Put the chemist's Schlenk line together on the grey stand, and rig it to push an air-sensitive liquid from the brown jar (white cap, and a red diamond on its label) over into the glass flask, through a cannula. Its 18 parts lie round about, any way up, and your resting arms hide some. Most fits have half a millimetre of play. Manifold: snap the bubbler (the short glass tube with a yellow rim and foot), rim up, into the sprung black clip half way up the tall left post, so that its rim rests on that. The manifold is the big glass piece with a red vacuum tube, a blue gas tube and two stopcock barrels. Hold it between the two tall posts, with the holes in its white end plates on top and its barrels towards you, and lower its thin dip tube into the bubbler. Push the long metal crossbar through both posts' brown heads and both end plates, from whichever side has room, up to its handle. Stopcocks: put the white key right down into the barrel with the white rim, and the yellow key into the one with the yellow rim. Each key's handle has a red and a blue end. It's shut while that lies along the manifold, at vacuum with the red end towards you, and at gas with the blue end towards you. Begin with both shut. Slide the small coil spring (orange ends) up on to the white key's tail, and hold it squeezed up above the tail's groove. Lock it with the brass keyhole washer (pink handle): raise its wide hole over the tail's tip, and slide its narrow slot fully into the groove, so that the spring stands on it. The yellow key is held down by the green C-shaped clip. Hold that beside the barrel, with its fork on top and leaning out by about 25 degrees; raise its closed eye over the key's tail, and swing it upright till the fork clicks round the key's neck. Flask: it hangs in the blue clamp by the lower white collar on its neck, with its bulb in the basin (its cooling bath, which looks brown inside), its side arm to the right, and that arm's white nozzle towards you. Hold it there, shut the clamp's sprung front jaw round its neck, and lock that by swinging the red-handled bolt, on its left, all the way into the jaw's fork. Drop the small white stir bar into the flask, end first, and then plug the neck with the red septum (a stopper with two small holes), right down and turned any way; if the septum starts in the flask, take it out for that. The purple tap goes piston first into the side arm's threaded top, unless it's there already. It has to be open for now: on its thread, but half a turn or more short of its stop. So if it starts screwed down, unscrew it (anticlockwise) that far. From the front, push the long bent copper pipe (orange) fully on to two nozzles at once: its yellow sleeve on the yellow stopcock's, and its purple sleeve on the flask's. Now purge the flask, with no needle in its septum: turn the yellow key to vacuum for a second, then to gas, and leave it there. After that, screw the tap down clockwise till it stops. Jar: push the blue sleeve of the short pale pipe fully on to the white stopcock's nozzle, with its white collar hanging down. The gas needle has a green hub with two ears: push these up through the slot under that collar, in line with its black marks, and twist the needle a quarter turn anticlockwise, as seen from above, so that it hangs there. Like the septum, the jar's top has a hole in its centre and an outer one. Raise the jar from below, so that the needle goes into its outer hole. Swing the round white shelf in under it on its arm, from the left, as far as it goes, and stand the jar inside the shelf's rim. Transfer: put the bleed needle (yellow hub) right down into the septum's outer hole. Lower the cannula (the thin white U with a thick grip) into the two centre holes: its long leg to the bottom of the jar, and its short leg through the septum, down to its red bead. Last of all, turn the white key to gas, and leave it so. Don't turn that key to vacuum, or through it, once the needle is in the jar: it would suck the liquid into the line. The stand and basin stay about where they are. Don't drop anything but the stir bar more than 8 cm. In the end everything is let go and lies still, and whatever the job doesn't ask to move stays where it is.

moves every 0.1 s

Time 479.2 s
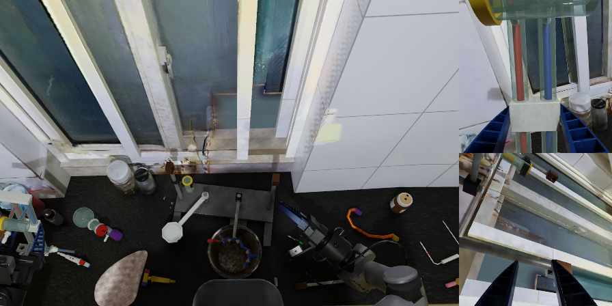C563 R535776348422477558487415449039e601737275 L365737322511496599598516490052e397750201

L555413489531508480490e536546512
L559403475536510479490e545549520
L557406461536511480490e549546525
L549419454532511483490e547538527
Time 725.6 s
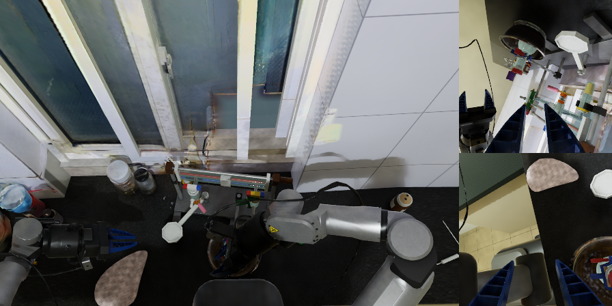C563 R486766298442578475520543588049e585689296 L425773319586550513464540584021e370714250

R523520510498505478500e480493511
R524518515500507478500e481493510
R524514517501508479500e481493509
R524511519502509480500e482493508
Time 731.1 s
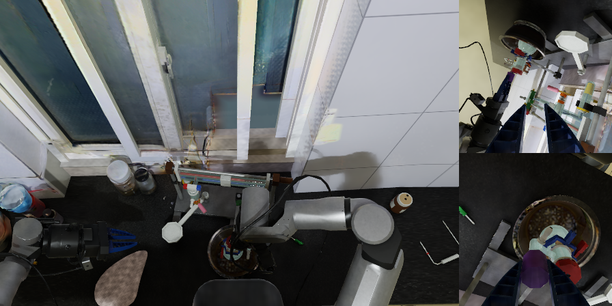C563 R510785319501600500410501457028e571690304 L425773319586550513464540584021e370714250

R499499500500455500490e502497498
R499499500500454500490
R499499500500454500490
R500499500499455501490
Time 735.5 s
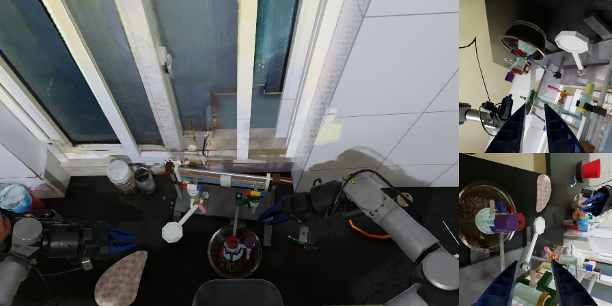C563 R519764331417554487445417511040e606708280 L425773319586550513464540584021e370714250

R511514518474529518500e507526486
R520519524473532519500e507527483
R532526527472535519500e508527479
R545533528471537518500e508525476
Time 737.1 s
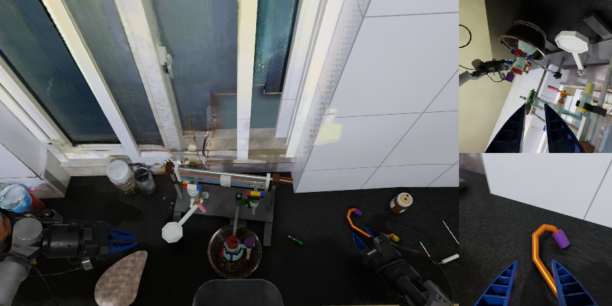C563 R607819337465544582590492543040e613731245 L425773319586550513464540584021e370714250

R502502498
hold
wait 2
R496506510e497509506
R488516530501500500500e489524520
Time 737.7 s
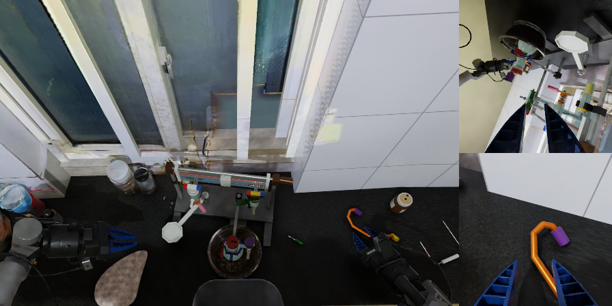C563 R607820337466545582590492542040e613732246 L425773319586550513464540584021e370714250

R484517538e486527526
R489508523e491515516
R498501507
hold
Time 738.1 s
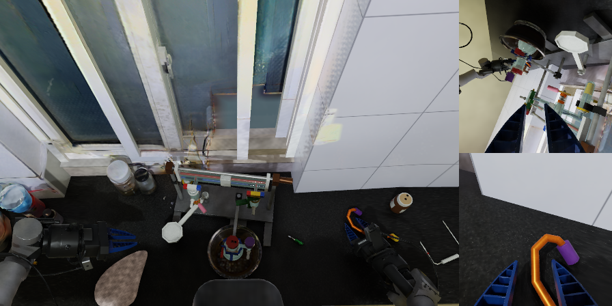C563 R603824347465544583590492542040e610738252 L425773319586550513464540584021e370714250

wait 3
R498502502
R498503504
R498502505
R498502506
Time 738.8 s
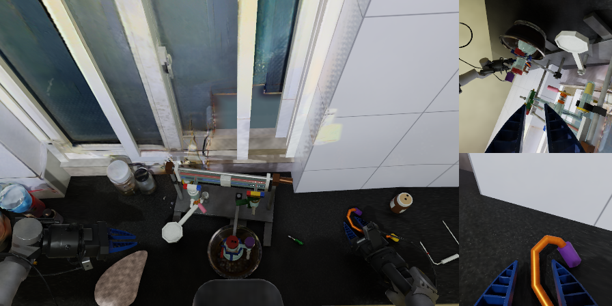C563 R602825348465544583590492542040e609739253 L425773319586550513464540584021e370714250

R499501504
R499500501
R500500500500499500460
R500500500500499500460
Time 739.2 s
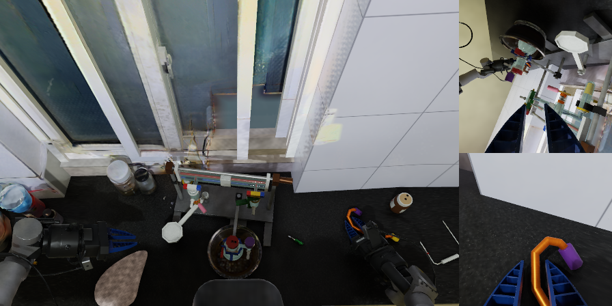C563 R602826349465544583590492543017e608740254 L425773319586550513464540584021e370714250

R500500500500500500476
R499500500500500501491
R500500500500500500491
R500500500500500500491
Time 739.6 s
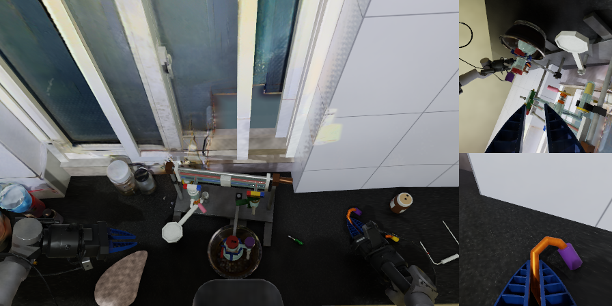C563 R602826349465544583590492543010e609739253 L425773319586550513464540584021e370714250

R500485500
R500471500
R502467500
R500472499
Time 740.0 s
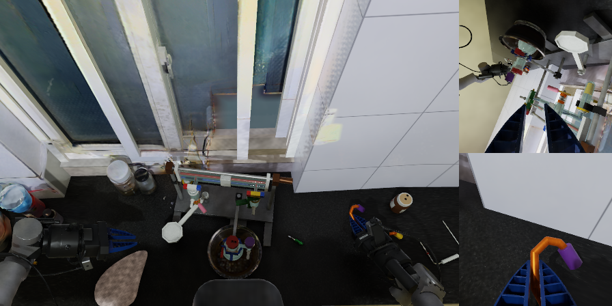C563 R602816349465544583590492542010e613732251 L425773319586550513464540584021e370714250

R500485499
R500495500
hold
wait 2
R495497501500498500491e500498501
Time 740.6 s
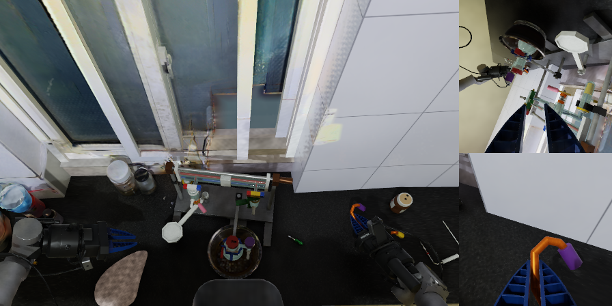C563 R601813349464544582590492543010e614729250 L425773319586550513464540584021e370714250

R479493504501493502491e500497505
R457486507502487504491e500497512
R438481506502480506491e499495517
R425477500501475507491e498494521
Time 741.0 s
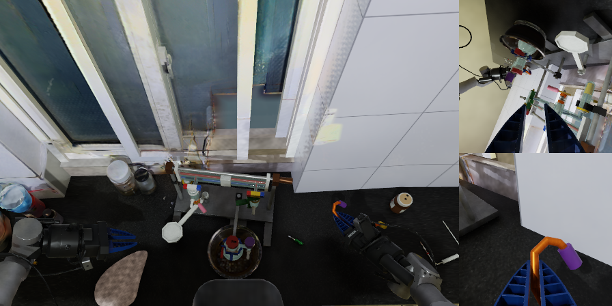C563 R581808349444540572578498562010e613727255 L425773319586550513464540584021e370714250

R421476490500471507491e498491523
R422476477497468506491e497489524
R430480466494468503491e497486524
R441483457493468501491e496485523
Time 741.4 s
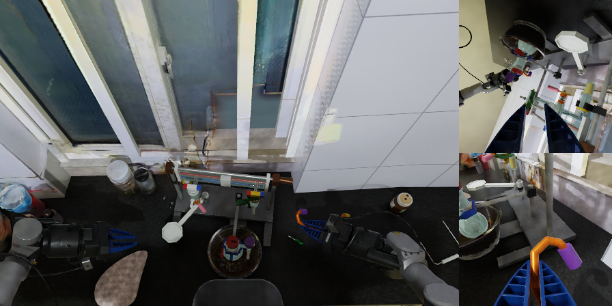C563 R551800335415539536542508590010e612722264 L425773319586550513464540584021e370714250

R455488451491469499491e496485522
R472492450490472496491e496485519
R486495454490475494491e496485516
R495497461491480494491e496487513
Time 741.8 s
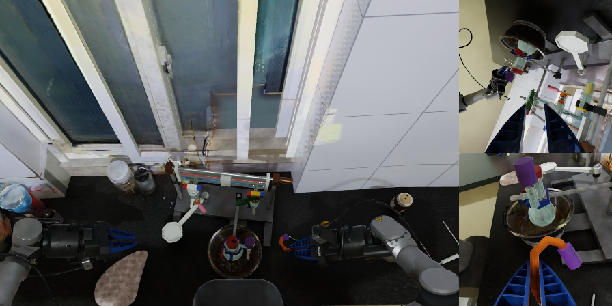C563 R542798314412547495506521598010e610717271 L425773319586550513464540584021e370714250

R500498472494486494491e497489509
R502499484497492496491e499493504
R501499495499497499491e499497502
hold
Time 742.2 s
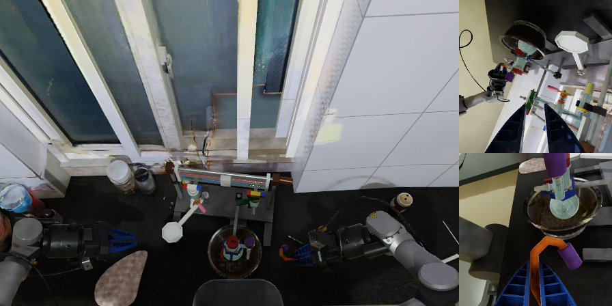C563 R542798308415550485497525597010e609714273 L425773319586550513464540584021e370714250

hold
hold
hold
R497499498500498499491e499499502
R489498493499494498491e498498505
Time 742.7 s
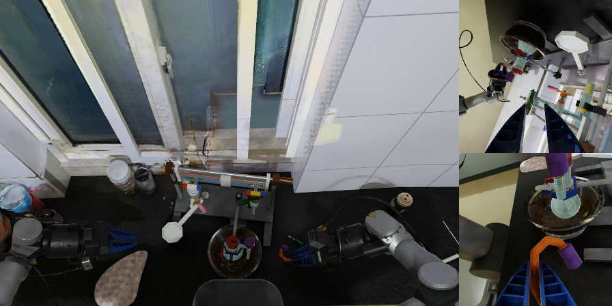C563 R541798307416551482495525597010e609714274 L425773319586550513464540584021e370714250

R479497487499489497491e495497510
R471496482500483495491e492496516
R469495478502479492491e490493519
R469494478505476490491e487490522
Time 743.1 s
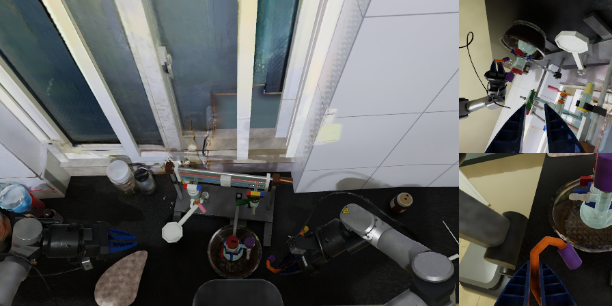C563 R533797300426558466477526594010e606712279 L425773319586550513464540584021e370714250

R473494479508474489491e485487524
R477494484512474487491e483485524
R482495491515475486491e482482523
R484494497518476488491e481480521
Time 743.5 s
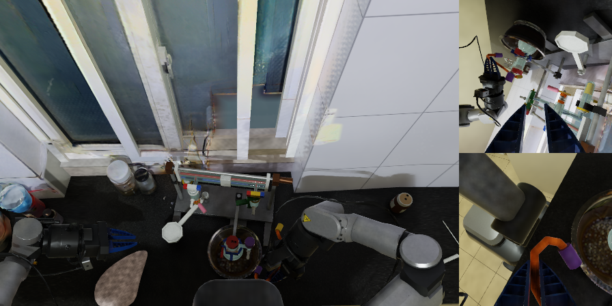C563 R525796293455577455449519584010e599707288 L425773319586550513464540584021e370714250

R487493502520479489491e481478518
R488491506521481491491e482477515
R487490508519483494491e483479512
R488491507516487496491e485483510
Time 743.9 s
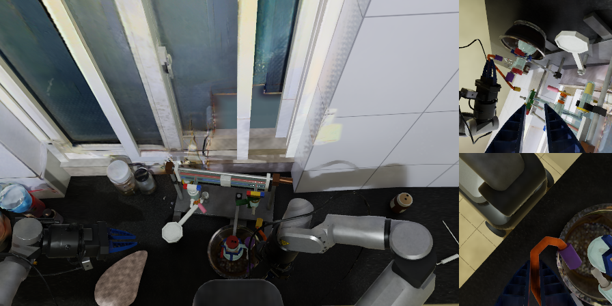C563 R520793296477594474428502570010e591697295 L425773319586550513464540584021e370714250

R491492506513490497491e489487507
R494495502507494498491e493492504
R497498500503498499491e497496502
hold
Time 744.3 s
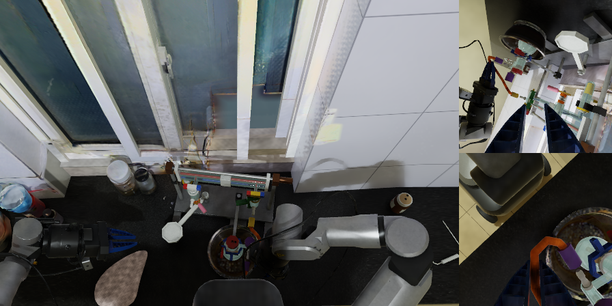C563 R518792297481596481423497564010e588694296 L425773319586550513464540584021e370714250

hold
hold
hold
L502504499501501501500e500500500
L507515499507505505500e500502501
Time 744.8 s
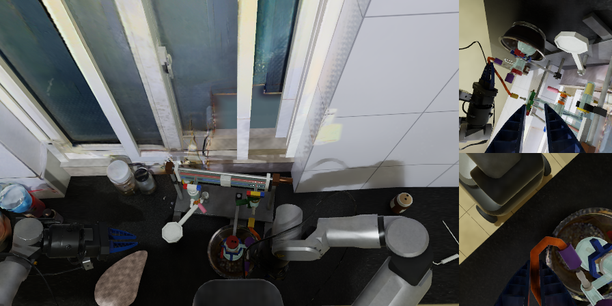C563 R518792297481596482423497564010e588694296 L426774319585550513464539585021e370715250

L515529498515511510500e501506504
L523537498522516513500e502509506
L530540498528522515500e503511508
L536537500534526515500e504512510
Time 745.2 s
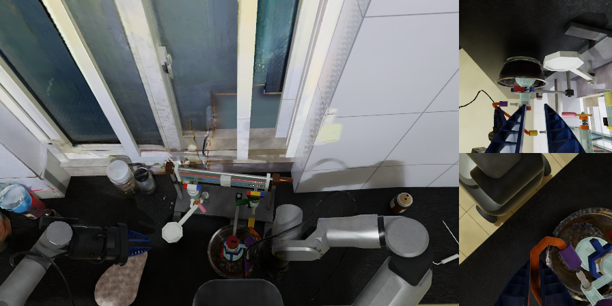C563 R518792297481596482423497564010e588694296 L433789319576564513481503598021e370717252

L543528503539529513500e504512511
L549518503541531510500e505512513
L553506503541531507500e505511513
L553496501538528505500e505509513
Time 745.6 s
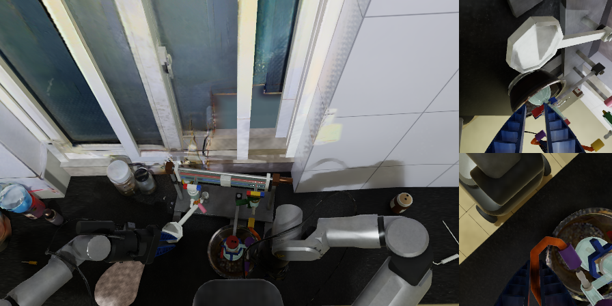C563 R518792297481596482423497564010e588694296 L454797323570568523532442575021e372722257

L549488498534524502500e505507511
L540486496526519500500e504505508
L525491496515511499500e503504505
L510496498505504499500e501502502
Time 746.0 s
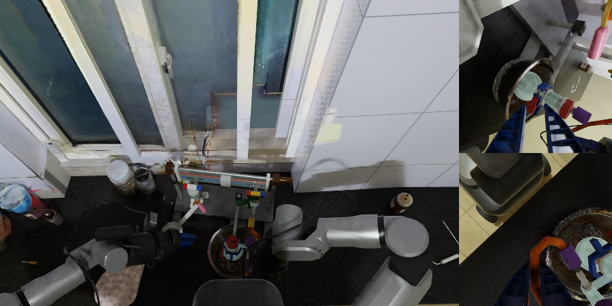C563 R518792297481596482423497564010e588694296 L467793323574561527547423544021e373724260

L503500499
L501500499
hold
hold
L500502501502501501500e500500500
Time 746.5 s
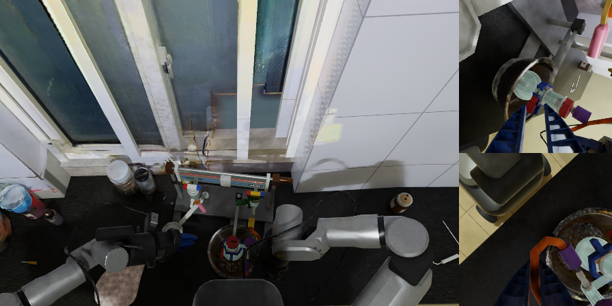C563 R518792297481596482423497564010e588694296 L468793323575561527547423543021e373724260

L500505505508503503500e501502501
L500509511516505504500e502504502
L500512514523508506500e503506503
L501514515528511508500e503507505
